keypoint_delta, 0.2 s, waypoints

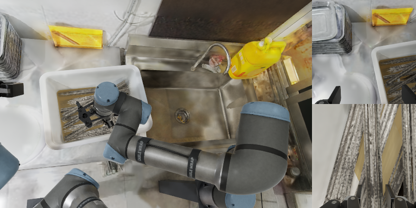R 15 916 244, 0 100 0, -53 0 85, 36. L -252 539 204, -5 88 47, 100 1 9, 88. Camera 955, 26 91 33, 96 -28 0

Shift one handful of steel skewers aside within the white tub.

R501501500480499531519499470
